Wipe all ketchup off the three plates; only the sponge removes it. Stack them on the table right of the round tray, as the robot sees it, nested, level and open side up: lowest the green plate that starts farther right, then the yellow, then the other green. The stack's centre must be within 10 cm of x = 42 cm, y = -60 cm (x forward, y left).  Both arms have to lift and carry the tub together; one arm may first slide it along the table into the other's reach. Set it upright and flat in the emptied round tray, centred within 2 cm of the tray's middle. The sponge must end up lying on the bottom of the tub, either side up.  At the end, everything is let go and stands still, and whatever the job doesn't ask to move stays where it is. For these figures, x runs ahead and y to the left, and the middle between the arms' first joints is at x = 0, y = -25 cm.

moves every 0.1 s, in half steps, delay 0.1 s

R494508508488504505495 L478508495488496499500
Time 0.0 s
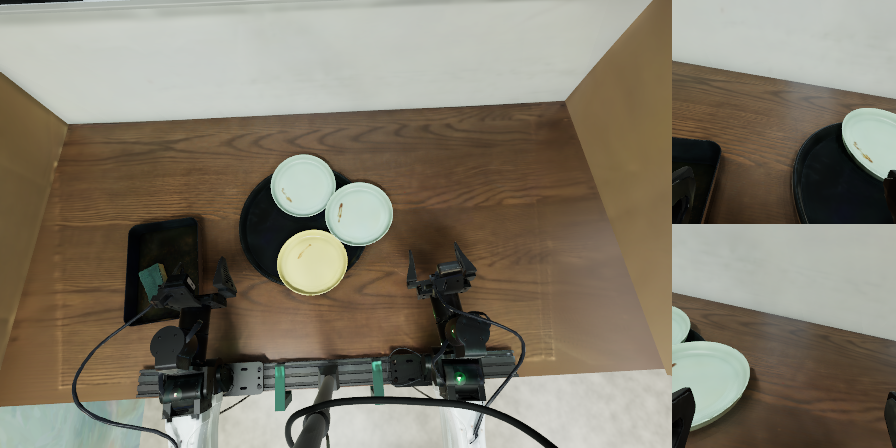C571 R550671295489507599597480512092 L426674289494512599598484508092

R489514515477510513495 L456514490474494497500
R485518525461520522489 L427518484456490494500
R490500534454532530491 L419502482450496493500
R494496542448542537487 L413502482442502495500
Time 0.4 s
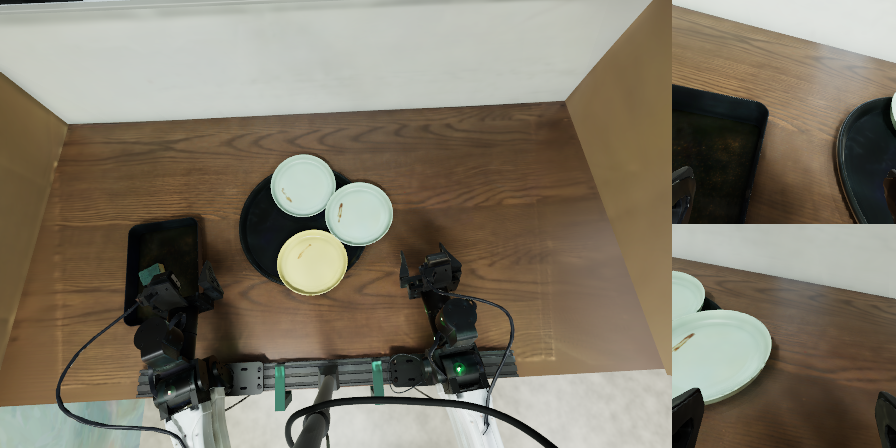C571 R544679297488531594598488516080 L411682284479539590594482529092

R498502544446548541491 L411504483440506497500
R492502544446548543487 L401502487440508501500
R484500545448546545491 L388502488440504503500
R473498549448544547488 L394512495442502507493
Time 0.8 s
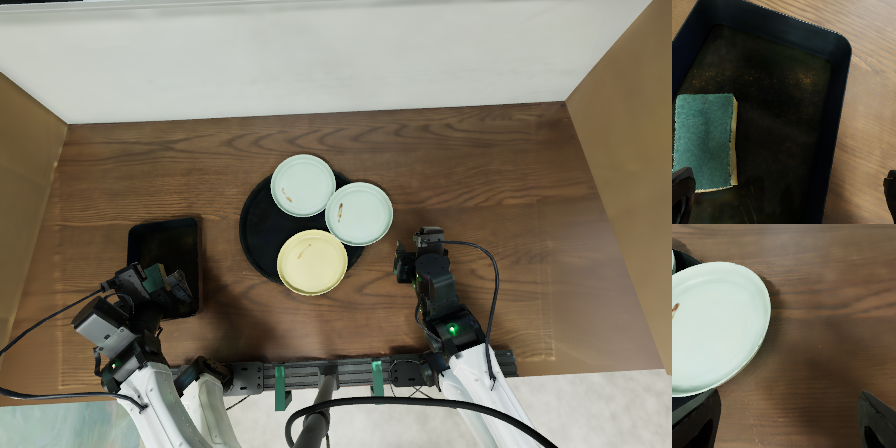C571 R543685302500566575600505495063 L396688279484574565590484540092

R468500548448542547491 L400524497443498509493
R459504550447540549487 L428530498453496510489
R459504552447540551491 L450528503463494510493
R457508552450538548489 L472512505477496511500
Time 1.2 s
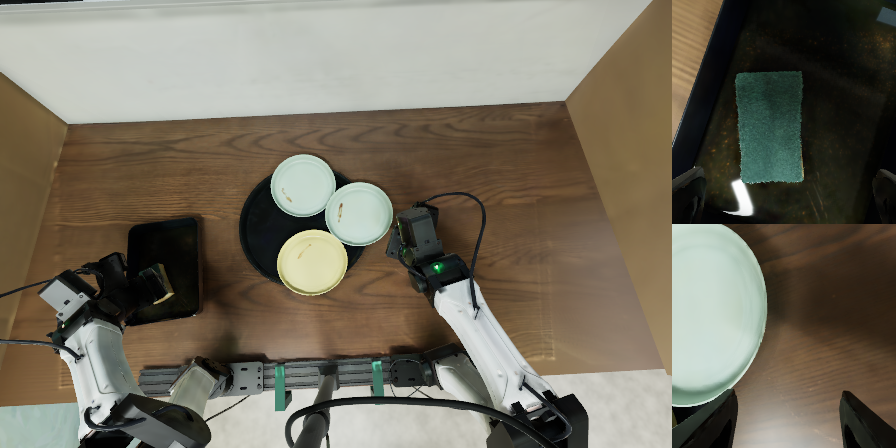C571 R538690308499589545594516471047 L385695278484590541589496545078

R458508548452536546492 L480498507490498507500
R462504540464528538493 L482486507498498508500
R468498536474522531500 L486484509
R479490525487514521500 L490486509
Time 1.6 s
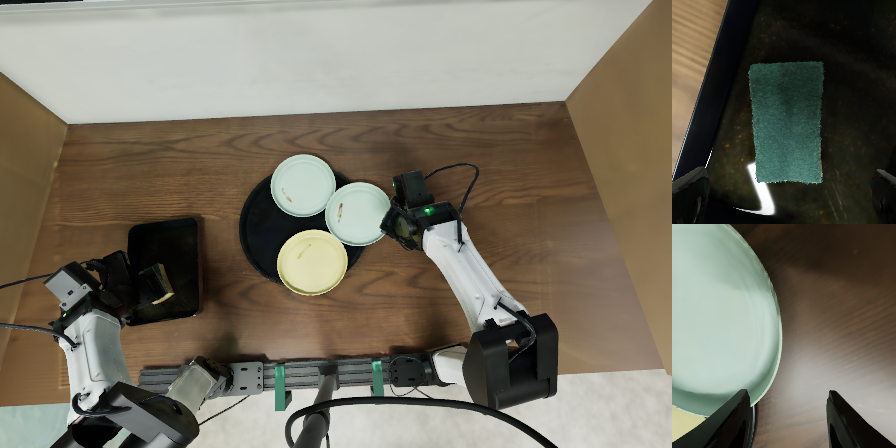C571 R534694312490597521586519452037 L383697278482592536589500545078

R485488519497510514500 L489486511
R493486514501506510500 L492488510
R497488514502506506500 L496494508
R497488514504504504500
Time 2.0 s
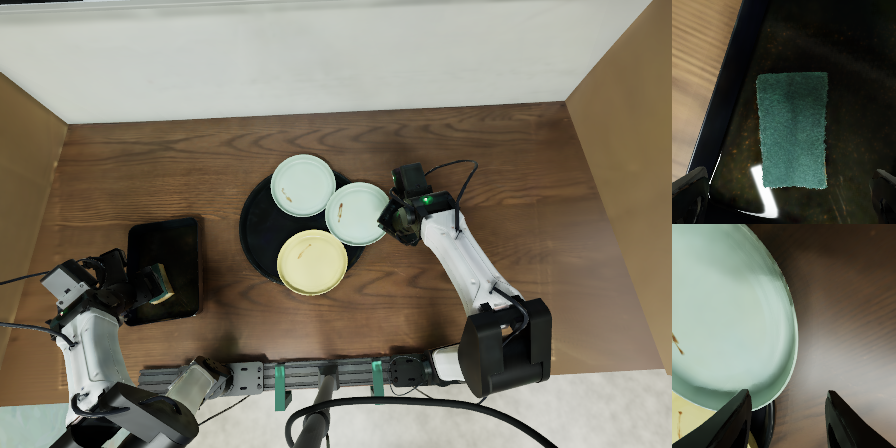C571 R532694313486597518583522449037 L382695279480591536589502545078

R499488514504504504500
R499490512
R500492508
R500496504
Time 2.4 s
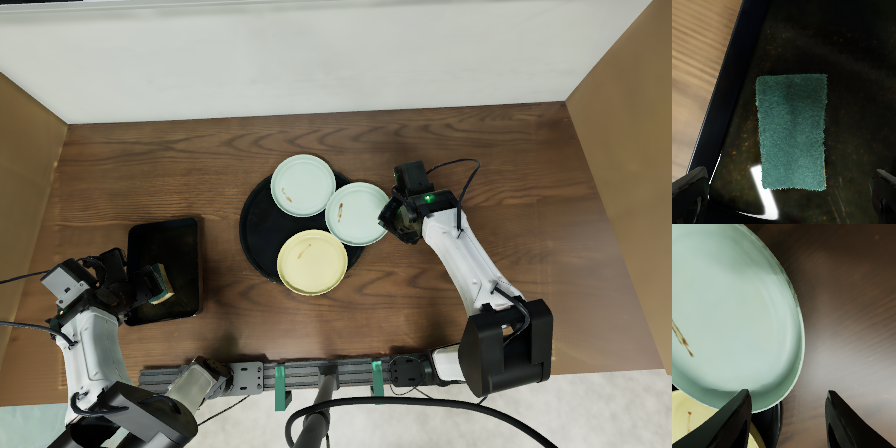C571 R532692315484597520582524448037 L382695279480591536589501545078

R500500502
hold
R502520502 L495514512500496500500
R502538500498500502500 L491530524500492500500
R504564498498500504500 L491560524500492500500
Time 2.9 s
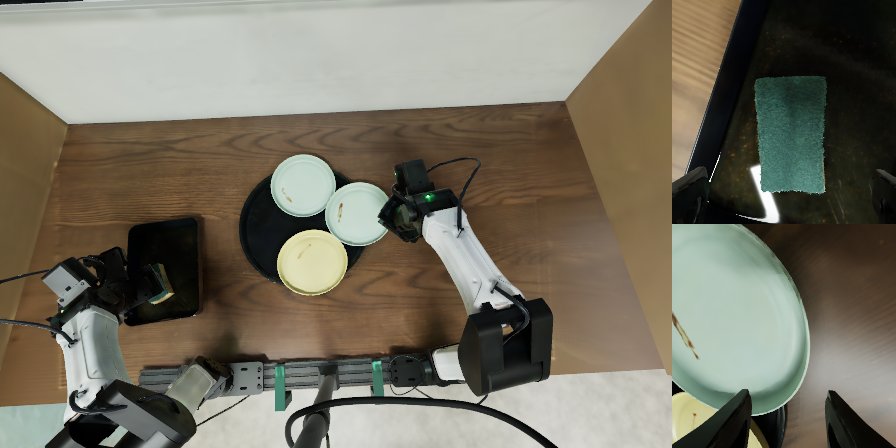C571 R532692317483596523582526448037 L381696282479591537589502546078

R505588484492498506500 L495584512498492498500
R503586480490498503500 L508594490494494494500
R499570482490498501500 L517594479492496492500
R495552486494496500494 L517574481494496494500
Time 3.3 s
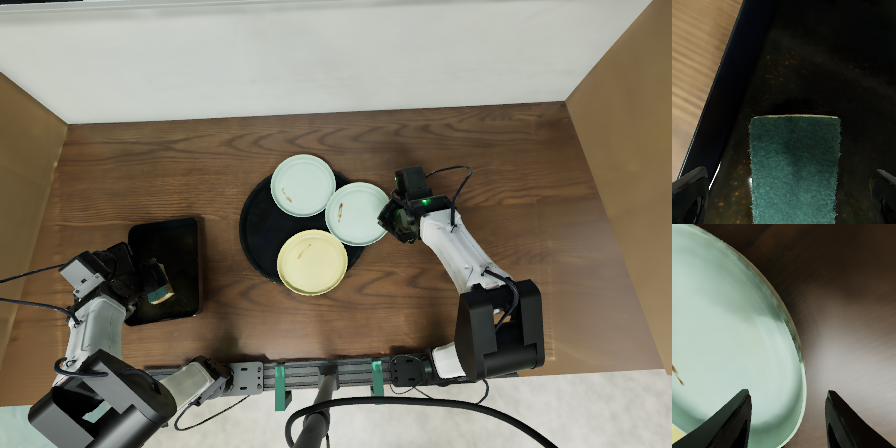C571 R532703318481596521580528447037 L379707286477590538588502548078

R495544486494496500494 L515562483494498494500
R497534482494496498500 L517544483494498494500
R499526480494496498500 L515530483494500496500
R499520480 L515522483
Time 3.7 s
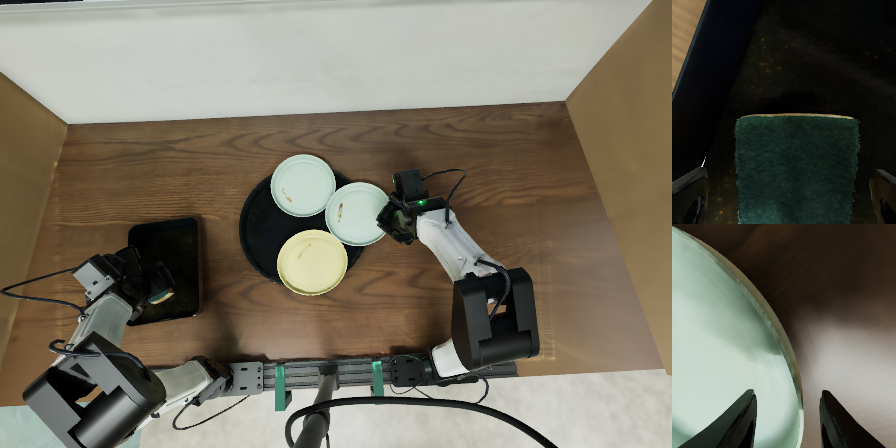C571 R532707318481596521580528447031 L379712285478590537587501549078

R497518482 L513520485
R497518480 L515520485
R499518480 L515520485
R501514484 L511516487
R500506492 L506508492
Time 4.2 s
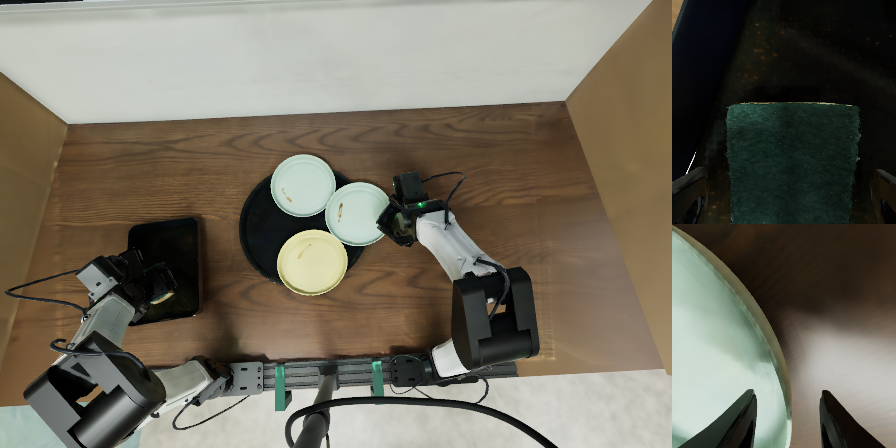C571 R532709316481596519580526446031 L380714284479591536587501549078

R498502498 L502504496
hold
hold
hold
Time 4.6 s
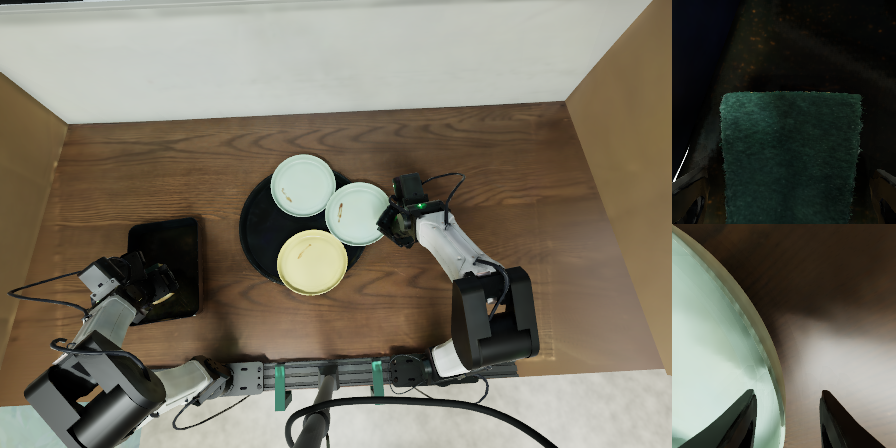C571 R532709316481596519581526447031 L381715284479591535587501549078

R498500500500500500468 L500500500500498500460
R498500500500500500468 L500500500500498500460
R498500500500500500491 L500500500500500500460
L500500500500500500460
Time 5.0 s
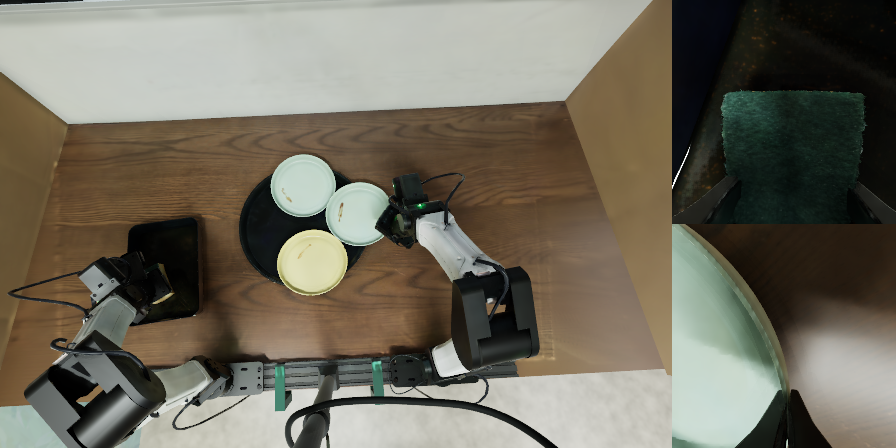C571 R532709316481596519581526447002 L381715283479591535587501549043

L500500500500500500460
L500500500500500500460
L500500500500500500460
L500476500502506500490
L500454500502512498490
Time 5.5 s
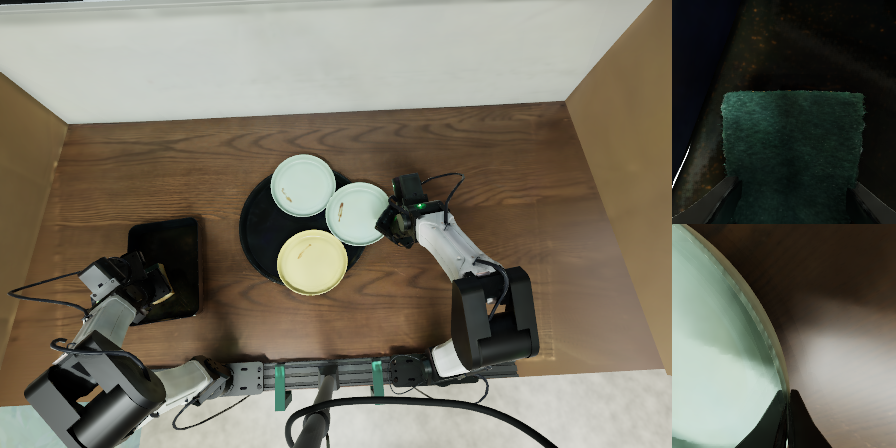C571 R532709316481596519581526447002 L381715283479591535587501549043

L500408504504526498490
L491368516510536503490
L510350543520548507490
L543354554522558507490
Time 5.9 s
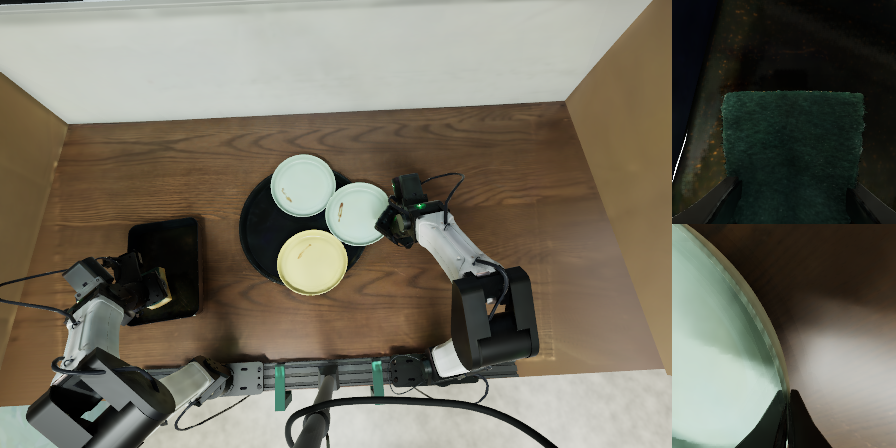C571 R532709316481596519581526447002 L384702281489594533592498538043

L593402559520560505490
L625440566520558503490
L643464563516554499490
L652482550508548494490
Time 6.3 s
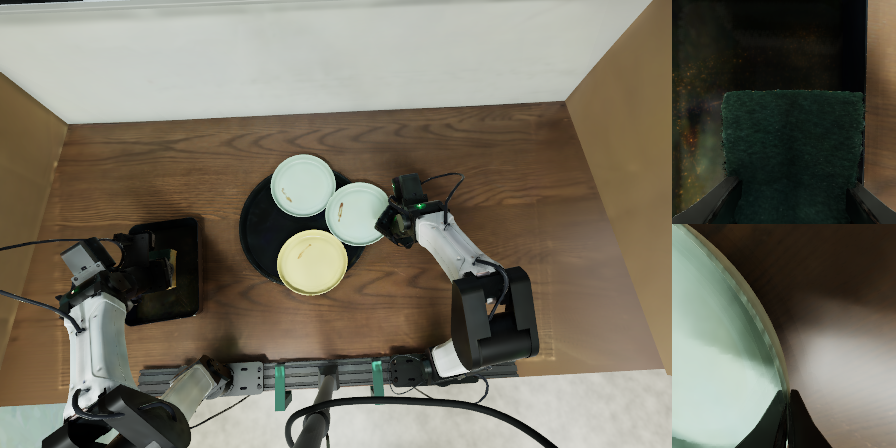C571 R532709316481596519581526447002 L402691291499591542600499505043

L654490544506544492490
L652490542506540492490
L646490543506538492490
L644490543504538494490
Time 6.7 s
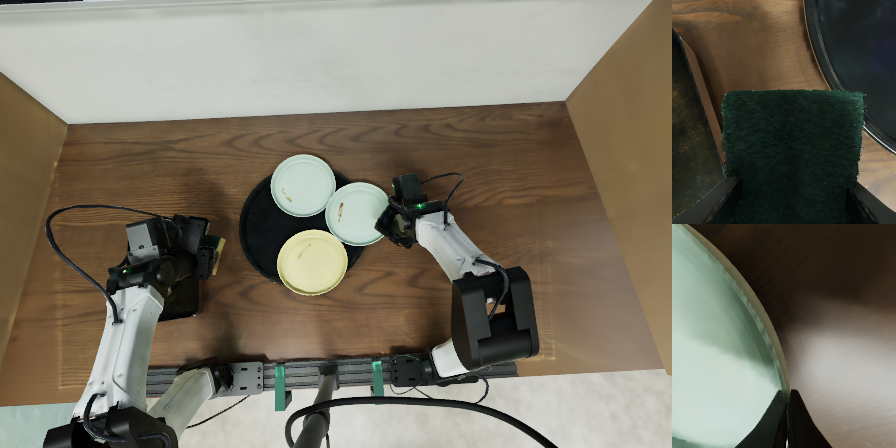C571 R532709316481596519581526447002 L428691298514590542597496476043

L642492545504538494490
L641482555508538494490
L643472563510538495490
L645472565510540495490
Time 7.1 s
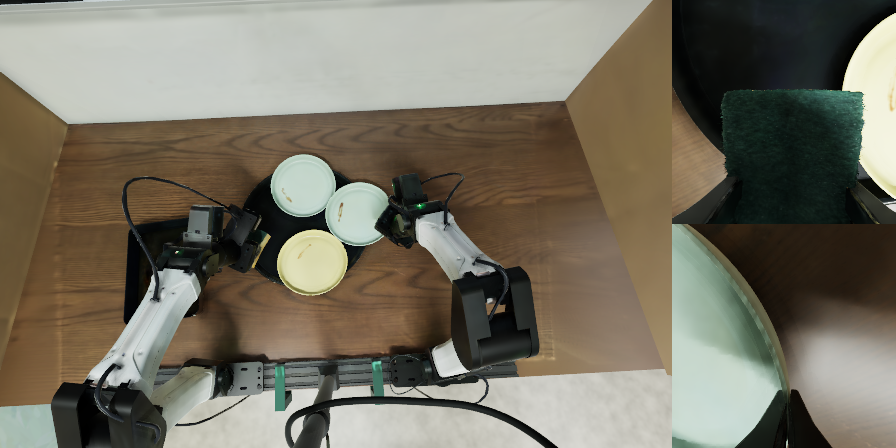C571 R532709316481596519581526447002 L453693304526590536588494452043

L647474564510540493490
L649474562510542493490
L651474560508542490490
L657474560508544490490
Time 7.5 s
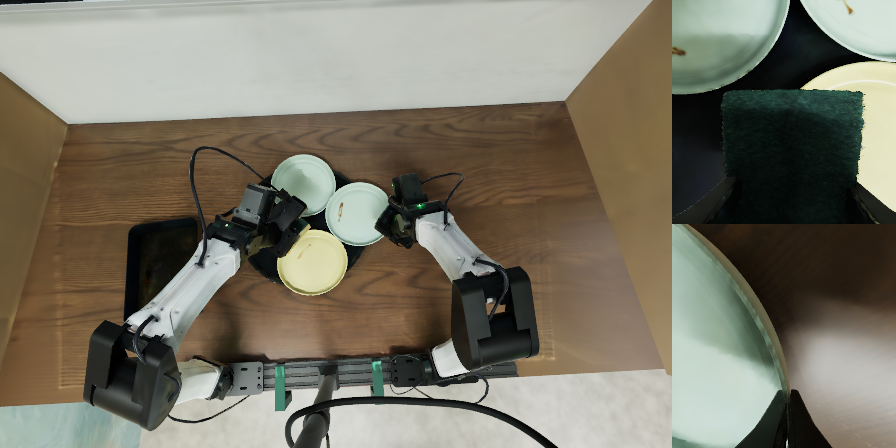C571 R532709316481596519581526447002 L477694313534589530574494433042

L657474558508546490490
L658474552508548490490
L622498538506540490490
L591520527506532492490
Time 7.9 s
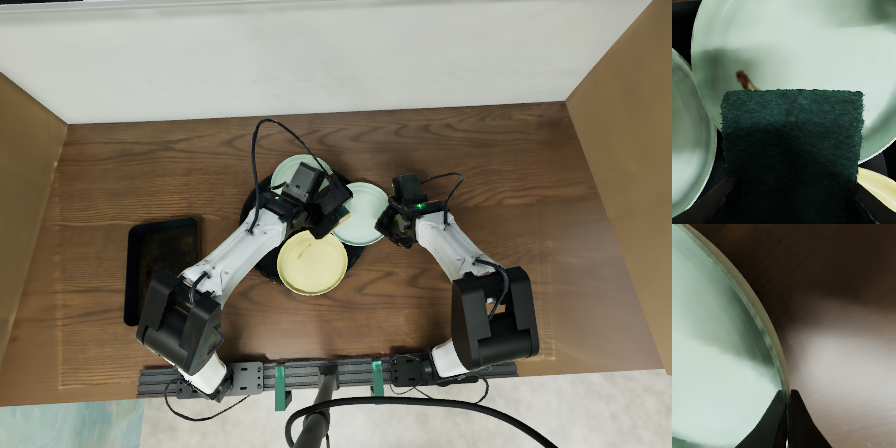C571 R532709316481596519581526447002 L501694321543587523558494419042

L551530515504520494490
L529524514504512494490
L519502511504508492490
L514494505502508492490
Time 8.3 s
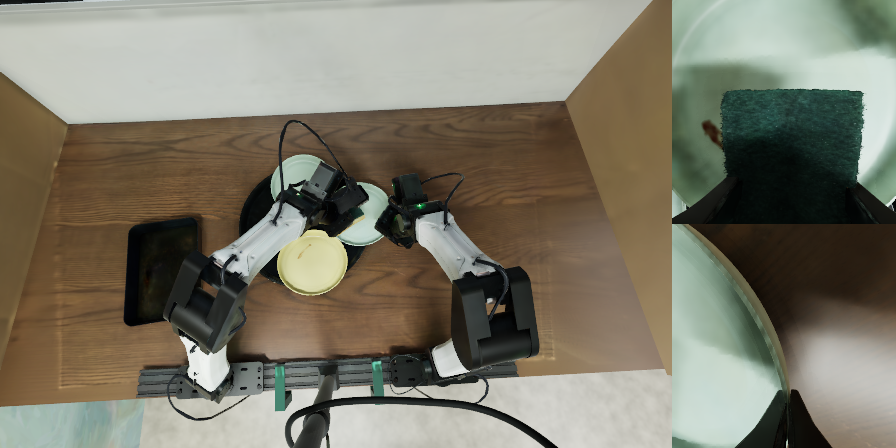C571 R532709316481596519581526447002 L506701323544587522553494415042

L510494501500506494490
L510496501500506496490
L508496500500506496490
L508496500500506496490
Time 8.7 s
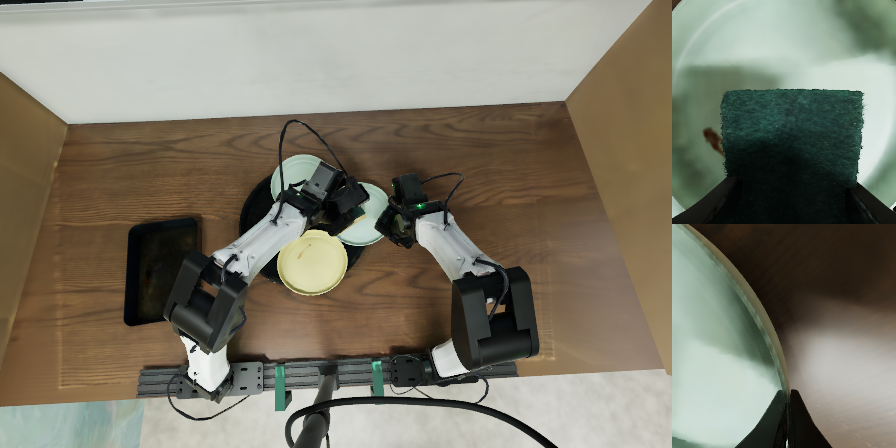C571 R532709316481596519581526447002 L506701323545587521552494415042

L508496502
L506496502
L504494504
L504492506
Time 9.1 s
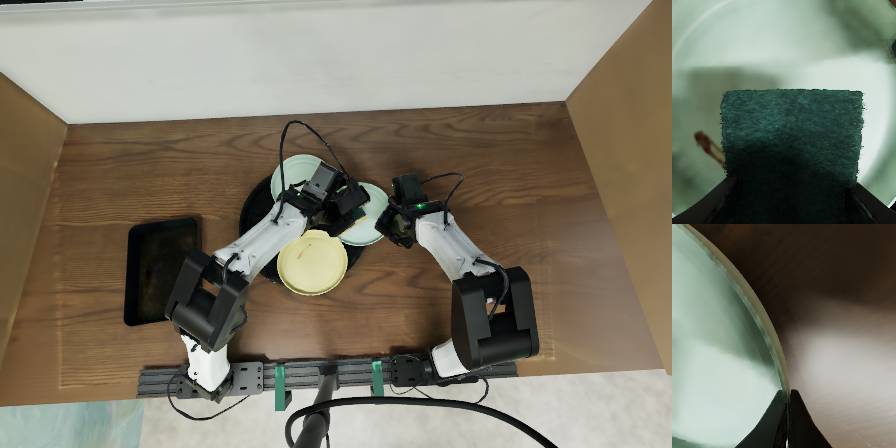C571 R532709316481596519581526447002 L507701322547586520550493414042

L504492506
L504492506
L502492504
L502496504
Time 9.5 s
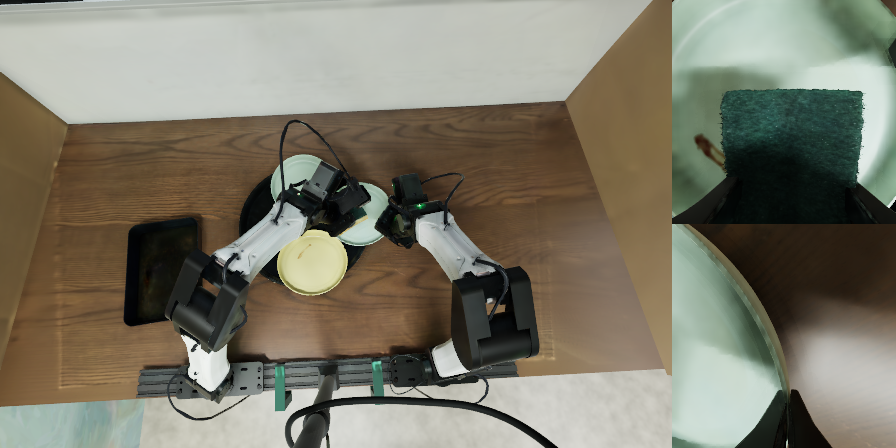C571 R532709316481596519581526447002 L507700323547586520550493414042

L500496502
hold
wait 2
L504522498
L510544497
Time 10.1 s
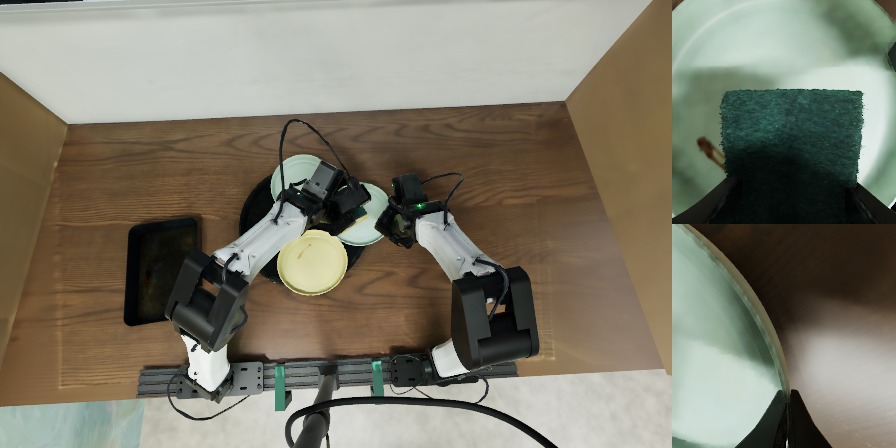C571 R532709316481596519581526447002 L508700324548585521550494413042

L506564492
L499584480492498506490
L485574483492508508490
L472556493494516508490
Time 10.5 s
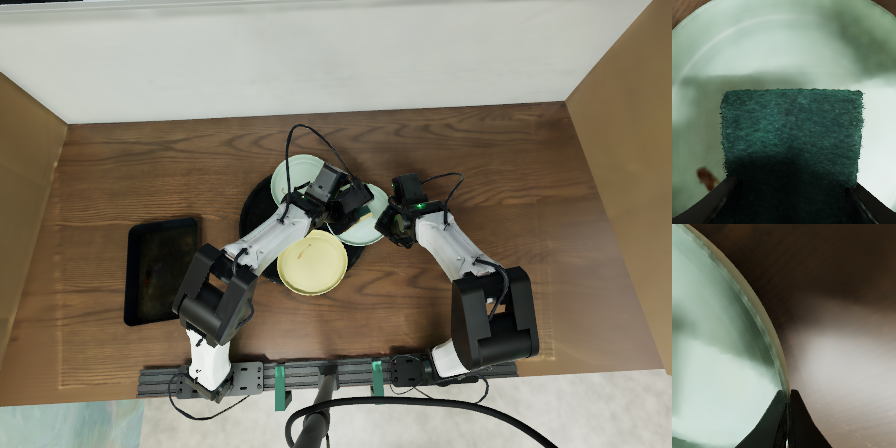C571 R532709316481596519581526447002 L510707326550584523548495413042

L476534505500532506490
L479520517504544502490
L486516529510550503490
L494516530512554503490
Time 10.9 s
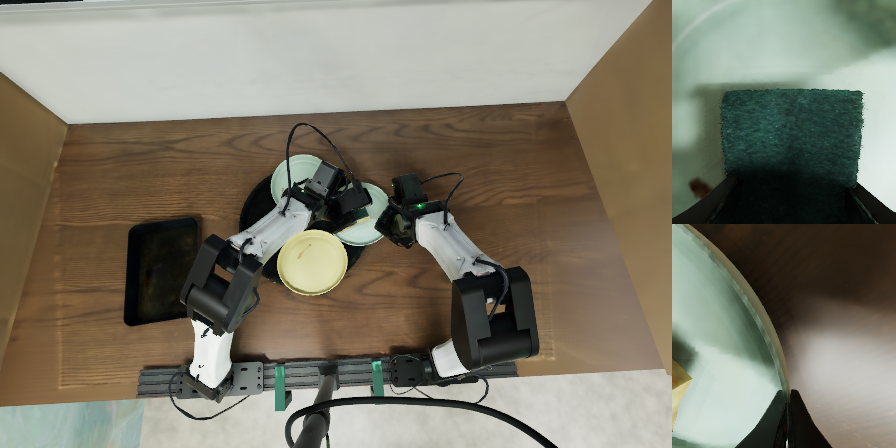C571 R532709316481596519581526447002 L509709328552584515532496405042

L505516524514558503490
L511514523514560503490
L511514519512552503490
L509516516512544503490
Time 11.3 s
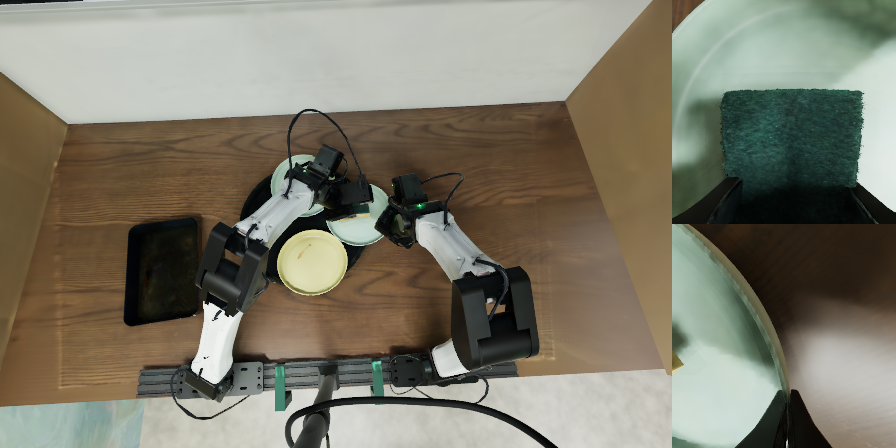C571 R532709316481596519581526447002 L512708333554584504505501400042

L494512502506516500490
L481510487500492500490
L471514471490470501490
L464512458482454503490
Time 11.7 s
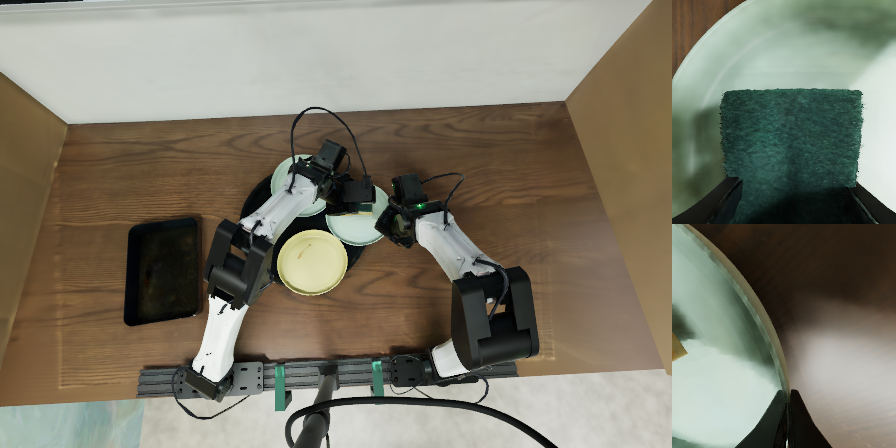C571 R532709316481596519581526447002 L513708334557582507500508400042

L465514448474444505490
L469514444472440507490
L472472457474448509490
L480426467478460509490
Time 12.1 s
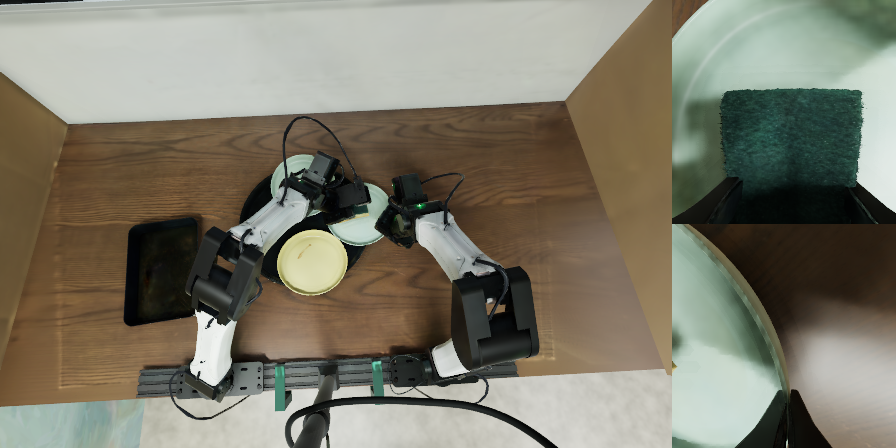C571 R532709316481596519581526447002 L509708329554583513525499403042

L466398466481450511490
L457372476487438511490
L428400450489428511490
L404444425487422513490
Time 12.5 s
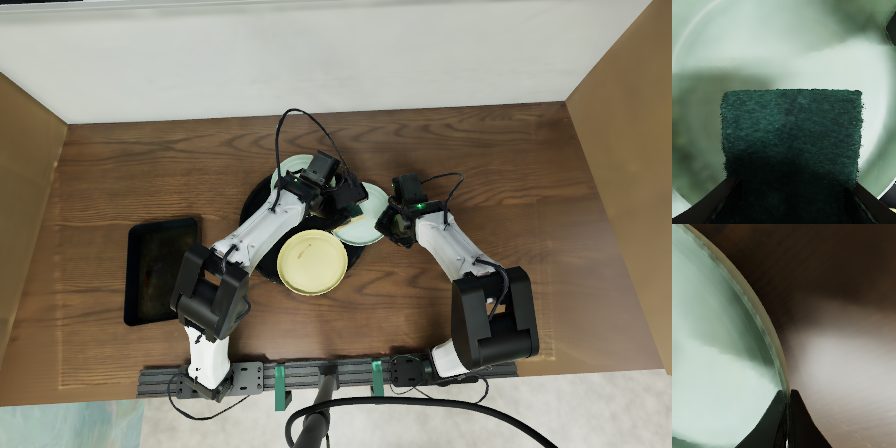C571 R532709316481596519581526447002 L503694323544588516548491413042

L379492398479420517490
L371516391475420521490
L383518404479426519490
L392512414481432517490
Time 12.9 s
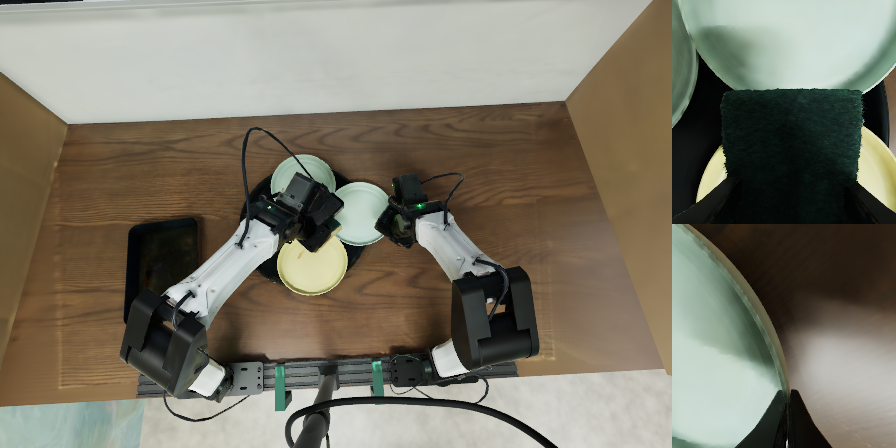C571 R532709316481596519581526447002 L486693306531593519576488436042

L413510434485446513490
L429510448489456511490
L450510467494470510490
L461510478496480508490
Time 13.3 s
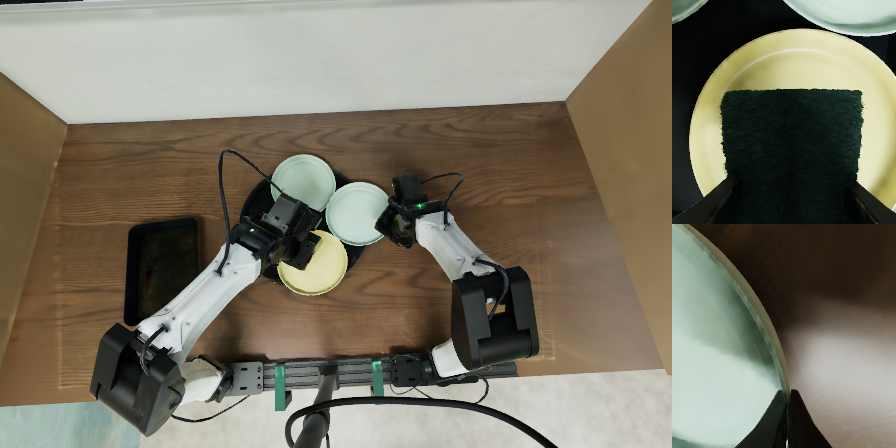C571 R532709316481596519581526447002 L478693298524595520587488453042

L469510484496486508490
L471510484496490508490
L473508485498492506490
L475508487498492506490
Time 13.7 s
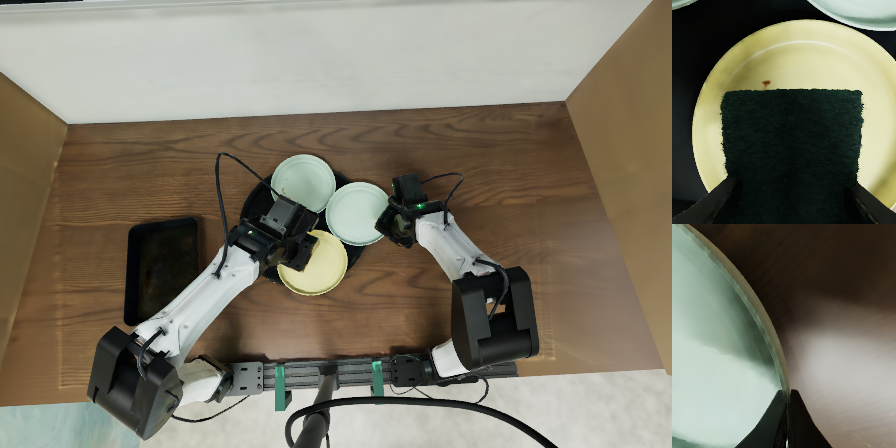C571 R532709316481596519581526447002 L477693298523595519589488456042

L479506489498494506490
L488502493
L492502496
L496500498
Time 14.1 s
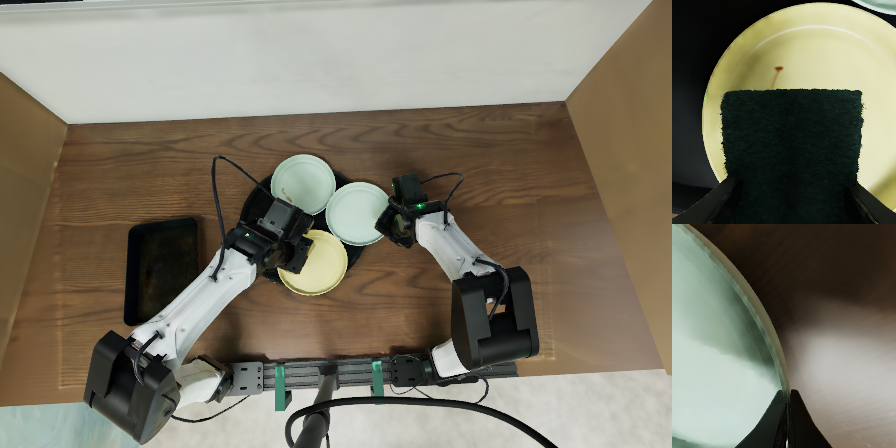C571 R532709316481596519581526447002 L475694296520596519590490458042

hold
hold
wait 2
R502476500
R502452500500502502498
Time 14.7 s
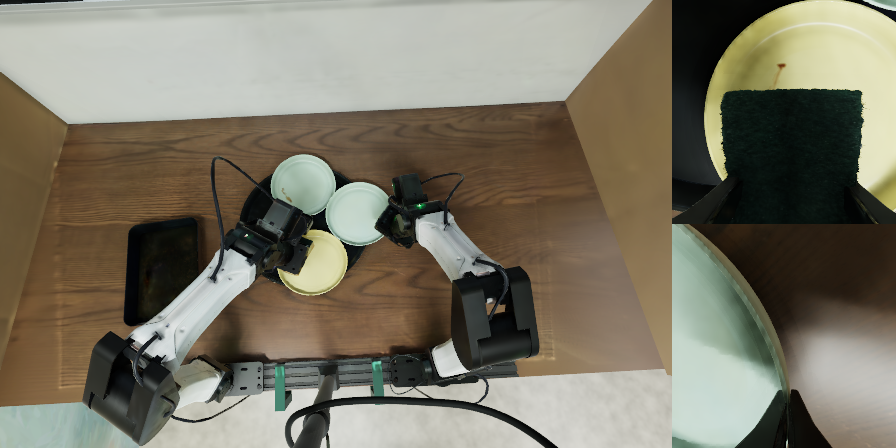C571 R532709316481596519581526447002 L474694296519596519590490458042

R538436508502506504498
R573426518508508506498
R619440530514508509498
R640458535516502509498
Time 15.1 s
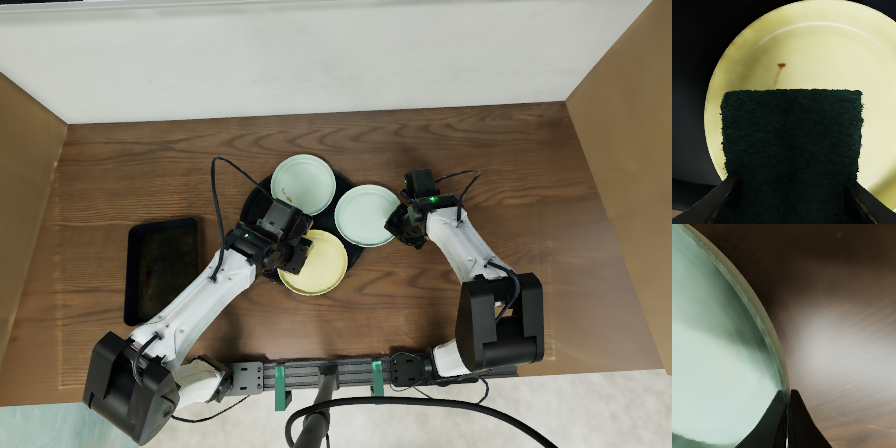C571 R543704314482597514576523439002 L474694296519596519590490459042

R649478530514496507498
R647488527512492507498
R645502525510490506498
R647504525510490508498
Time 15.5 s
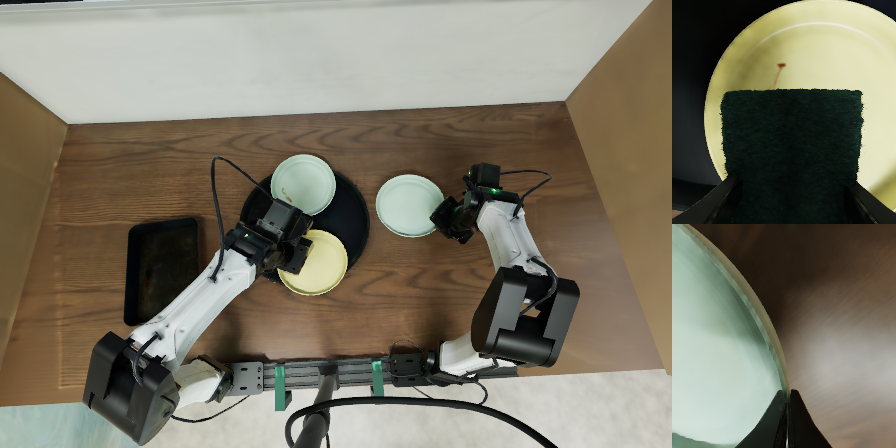C571 R570703317480597517571526434002 L474694296519596519590490459042

R617518524512490507498
R587534522512490505498
R541538516510488505498
R519532521512490505498
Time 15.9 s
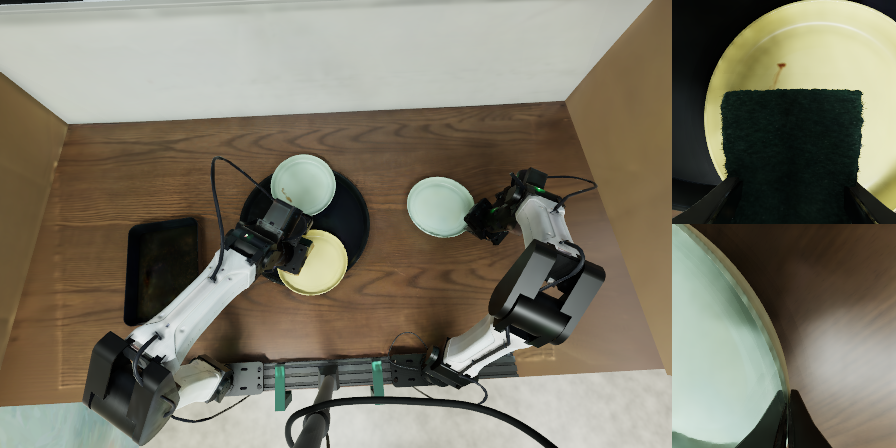C571 R587711318477596515569527433002 L474694296519596519590490459042

R507522518512492503498
R501520514510494503498
R498516506506494504498
R496512498504496504498
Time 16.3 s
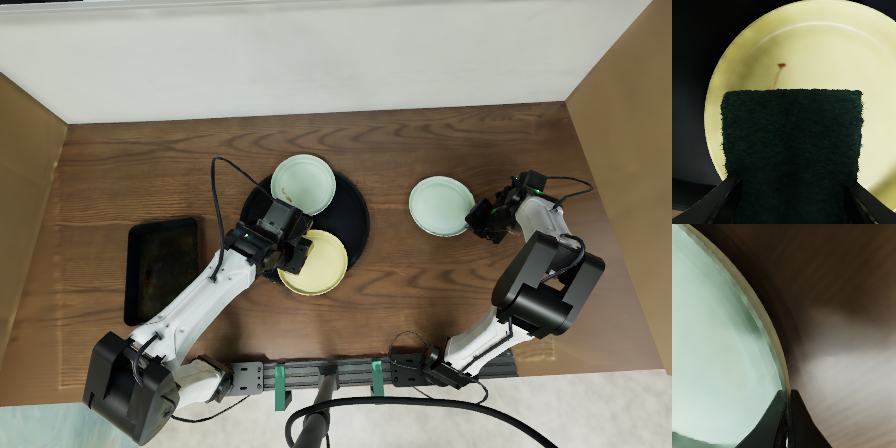C571 R588714320478596518571529436002 L474694296519596519590490459042

R496506498504496504498
R496502500504496504498
R496502500504496504498
R496502500504496504498
